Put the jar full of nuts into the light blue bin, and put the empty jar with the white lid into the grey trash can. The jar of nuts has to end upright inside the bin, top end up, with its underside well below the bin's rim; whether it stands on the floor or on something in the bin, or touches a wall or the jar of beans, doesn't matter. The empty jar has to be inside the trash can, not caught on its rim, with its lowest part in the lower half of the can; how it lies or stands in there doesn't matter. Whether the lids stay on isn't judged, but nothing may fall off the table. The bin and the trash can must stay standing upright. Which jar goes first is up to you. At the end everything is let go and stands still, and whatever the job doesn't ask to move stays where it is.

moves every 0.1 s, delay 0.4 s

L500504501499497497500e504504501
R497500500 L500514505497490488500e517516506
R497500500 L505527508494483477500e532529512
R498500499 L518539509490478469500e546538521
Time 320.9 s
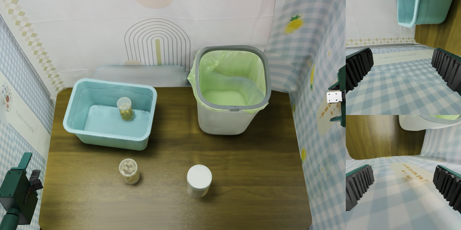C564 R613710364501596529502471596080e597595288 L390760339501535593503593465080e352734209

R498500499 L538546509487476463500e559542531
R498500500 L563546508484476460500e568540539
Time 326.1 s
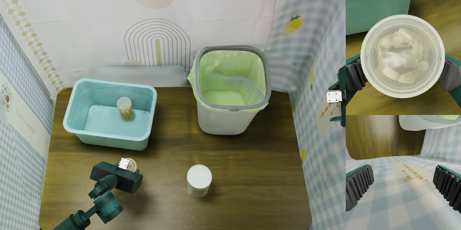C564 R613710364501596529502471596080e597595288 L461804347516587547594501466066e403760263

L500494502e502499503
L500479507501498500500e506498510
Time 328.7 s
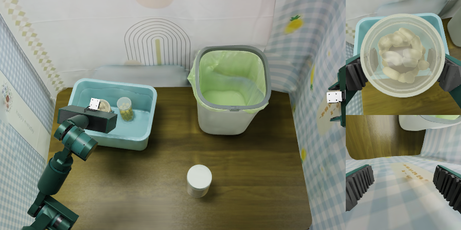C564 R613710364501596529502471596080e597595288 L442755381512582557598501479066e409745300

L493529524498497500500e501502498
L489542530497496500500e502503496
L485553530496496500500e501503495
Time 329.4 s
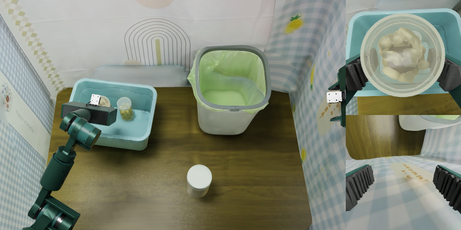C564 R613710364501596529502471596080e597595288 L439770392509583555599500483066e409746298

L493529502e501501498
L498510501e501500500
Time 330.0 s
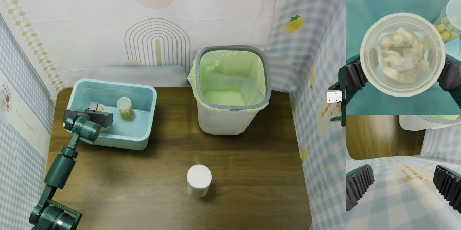C564 R613710364501596529502471596080e597595288 L430800400507586550599500487066e410748295

L500504500499500501500
L500508500
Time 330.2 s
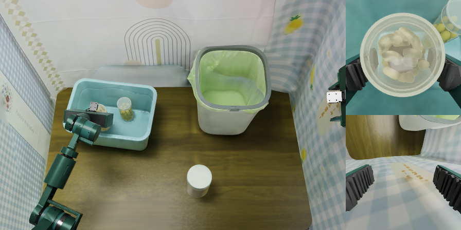C564 R613710364501596529502471596080e597595288 L430800400507586550599500487066e410748295

L500509500
L500509500
L500505499
L500504499
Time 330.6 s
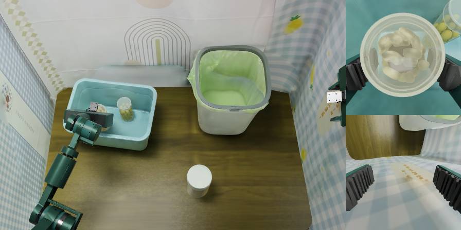C564 R613710364501596529502471596080e597595288 L430802400506587549599500487066e410748295

L500507500
L500506500
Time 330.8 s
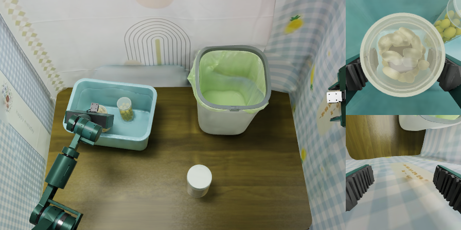C564 R613710364501596529502471596080e597595288 L430804400506587549599501487066e410748295

L500502500499499500514
L500500500499499500514
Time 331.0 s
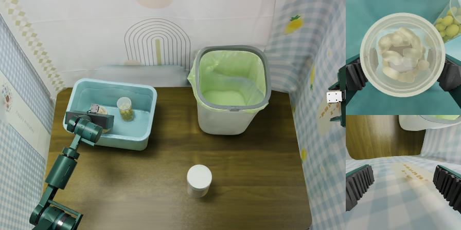C564 R613710364501596529502471596080e597595288 L430805400506587549599501487066e410749295

L500500500500500500507
hold
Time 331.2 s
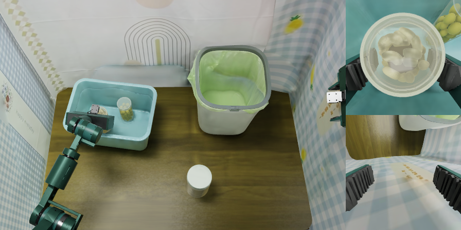C564 R613710364501596529502471596080e597595288 L430806400506587549599501487066e410748295

hold
hold
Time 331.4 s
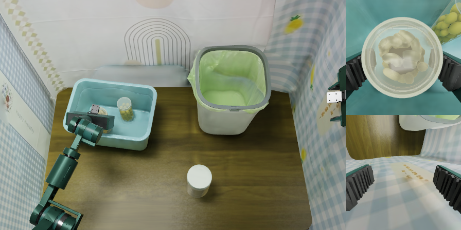C564 R613710364501596529502471596080e597595288 L430805400506587549599500487080e410748295

L499495497
L499490494
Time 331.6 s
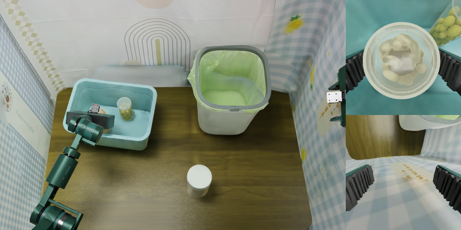C564 R613710364501596529502471596080e597595288 L430806400506587549599500487080e410748295

L499489493
L499489493
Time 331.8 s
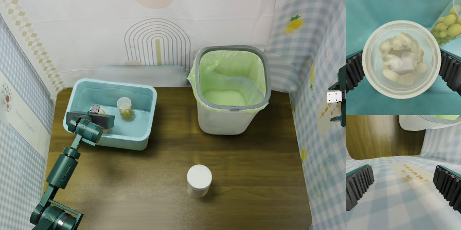C564 R613710364501596529502471596080e597595288 L430806400506587549599500487080e410748295

L499492495
L500497498
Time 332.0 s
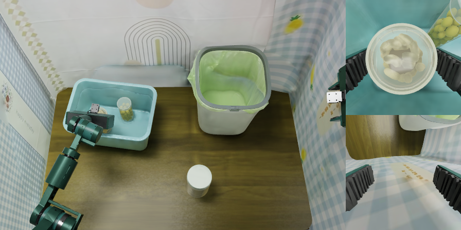C564 R613710364501596529502471596080e597595288 L430804400506587549599500487080e410749295

hold
hold
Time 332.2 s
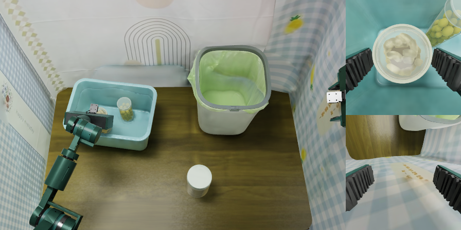C564 R613710364501596529502471596080e597595288 L430801398506587549599500488080e410749294

hold
L501491499e504499500
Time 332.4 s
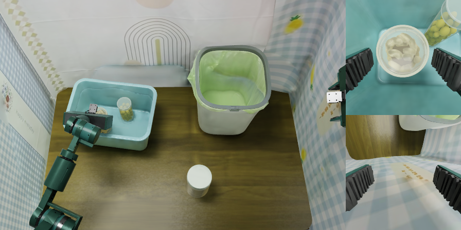C564 R613710364501596529502471596080e597595288 L430800397506587549599500488080e410749294

L503468498501501501500e513497502
L503446493e522494504
L499440486e527492505
L496449482500499499500e525492504
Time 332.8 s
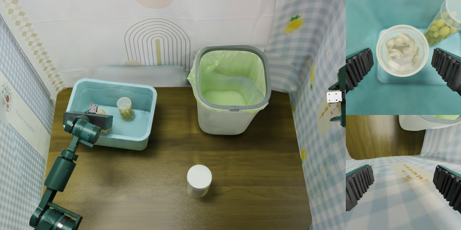C564 R613710364501596529502471596080e597595288 L430799397506587549599501487080e411749294

L496469486e516494503
L499489494e507497502
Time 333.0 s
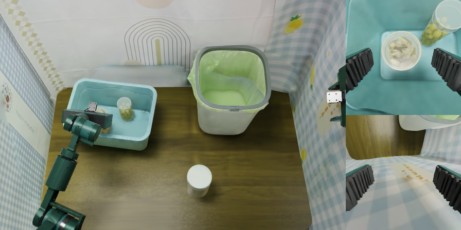C564 R613710364501596529502471596080e597595288 L430787395505587550599502486080e415748294

L500498499
hold
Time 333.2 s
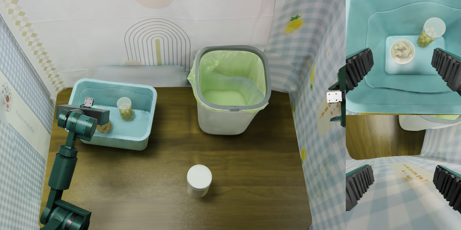C564 R613710364501596529502471596080e597595288 L429775392505586550599501487080e420747295

hold
hold
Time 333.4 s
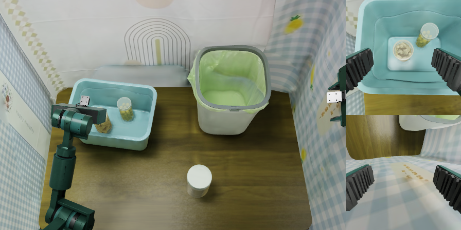C564 R613710364501596529502471596080e597595288 L429772391506586551599501487080e422746295

R498502500499499499500e499501502
R492509501498494498500e497504507
